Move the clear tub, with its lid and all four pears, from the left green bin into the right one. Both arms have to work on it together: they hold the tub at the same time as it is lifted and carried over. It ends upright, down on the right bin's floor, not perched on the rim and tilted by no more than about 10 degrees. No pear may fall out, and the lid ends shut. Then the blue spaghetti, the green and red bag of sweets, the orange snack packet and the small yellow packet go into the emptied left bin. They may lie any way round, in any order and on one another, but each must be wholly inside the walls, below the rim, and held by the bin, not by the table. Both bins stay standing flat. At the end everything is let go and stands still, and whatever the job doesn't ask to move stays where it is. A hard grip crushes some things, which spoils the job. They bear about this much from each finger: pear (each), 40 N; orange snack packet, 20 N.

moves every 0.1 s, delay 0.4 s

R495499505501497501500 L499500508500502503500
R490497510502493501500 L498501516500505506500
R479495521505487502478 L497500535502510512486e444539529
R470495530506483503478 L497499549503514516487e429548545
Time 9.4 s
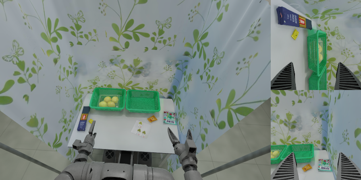C550 R579703345506533594600504493119e576729213 L428764372502538592504408538119e437727209

R460499538507481504473e522525545 L496497563503517521480
R455503544507480504484e515529550 L497497570503518523486
R453507545507483503477 L497495574502518524477
R454510545506485503486 L496496574501517525484
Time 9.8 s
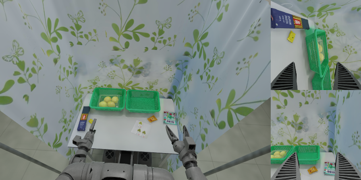C550 R571703353489529595599508509094e582735223 L426766383507539592522409536104e422738222

R454513544505487502480 L494495575501516526474
R456515544505489502488e496515531 L494497574500515526483
R457517544504491501482e498509524 L493496571498514527476
R458522543503492500488 L491495568497513527485
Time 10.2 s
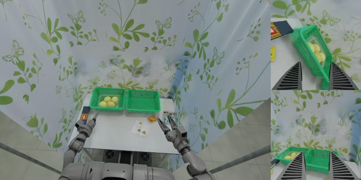C550 R556708370466522591594512532065e587745239 L426768407516541590553419527075e400750248

R460522544503493498494 L488492563497513527494
R460521544503493498500 L487491558496513527500
R461522546504495496500 L486489551496513526500
R462522547504496495500 L484486546496514525500
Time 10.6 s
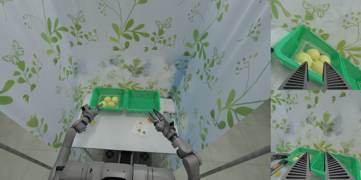C550 R537718388451517586587512547039e586752254 L428771434520549585582444513039e384745284

R463522547504496493500 L484486537496515524500
R465521549504497491500 L483484532497516523500
R466520550505498489500 L483485526497518522500
R466518551505498488500 L482485522497518521500
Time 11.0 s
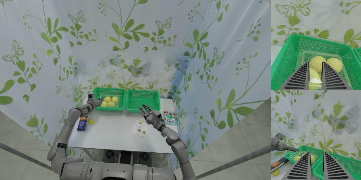C550 R517733408443518580582508556035e587754271 L427774456515563576598484494035e380726316

R466517551505498486500 L480483518498518520500
R466517552505498483500 L481482515499520519500e501452516
R467517551505498480500 L481481514500521518500e500457510
R468514551505498477500 L480478513501521517500
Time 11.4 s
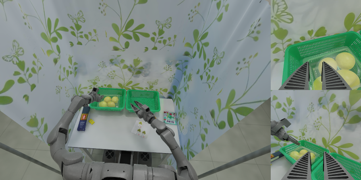C550 R503745424442524578580496560035e586754288 L424775464513572569595511470035e381710331

R472510547504497475500 L483481510502522517500
R475506544503496474500 L484485507502523516500
R480502540502495473500 L484488504501523516500
R483498536501494473500 L483490502501524516500
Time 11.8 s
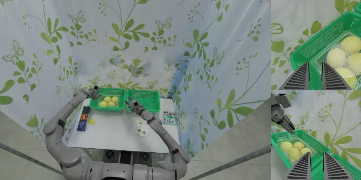C550 R489759442447537576573474563035e578750311 L418775467512578562575534443035e382693338

R488492532500493473500 L486491501502522514500
R490489528498492474500 L486493500502520512500
R493484525498492477500 L490495499501515509500
R494481522498492479500 L492496500500510506500
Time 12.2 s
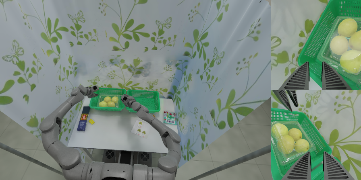C550 R479769457459556572552450569035e566736335 L412772468514580558541549423035e382686338

R494484516499494485500 L496498500500505503500
R493484513500496491500
R495492506500498496500
R496493503
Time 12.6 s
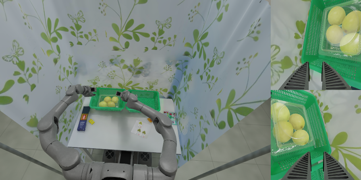C550 R477771464475574563523442578035e553715350 L407770468516581556513555417035e381683337

R499496502
R500497502
R500498501
R500498501
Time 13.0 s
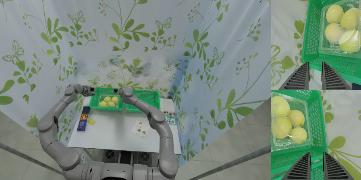C550 R476768468480578560513442580035e543706353 L407770468516582556510555417035e381683337

R500498501
hold
hold
hold
hold
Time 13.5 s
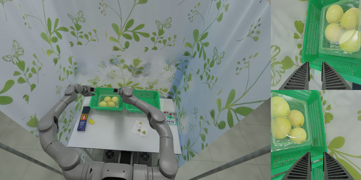C550 R476768468481577560513441580035e543706353 L407770468516582556509555417035e381683337

R500506500 L501506500
R500512501 L501512501
R500527501 L501526500
R500539500 L502537500
R498545498 L503543499
R498546497 L504544499
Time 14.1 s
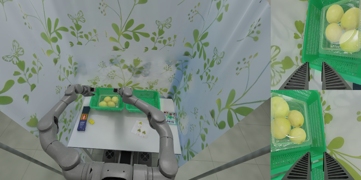C550 R475768469480577561513441579035e543707353 L407771469516581556509555417035e382684338

R497540496 L504538498
R497534496 L504532497
R496527497 L505526498
R495525497 L505523498
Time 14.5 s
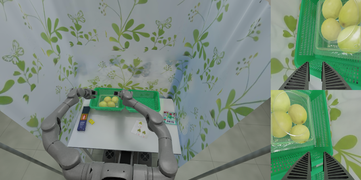C550 R475780470481577561513440579035e540712351 L407783469516581556509556417035e384688340

R493519497 L507517499
R492515497 L508513499
R491510497 L509508500
R489507497 L509506499
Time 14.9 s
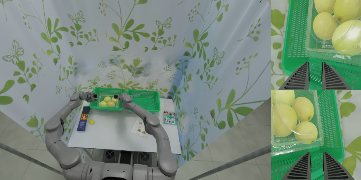C550 R474791470481577561513441579035e536717348 L409794469516581556509556417035e386693342

R488504497 L510503499
R485502496 L513501499
R485497495 L514498499
R484493495 L515494500
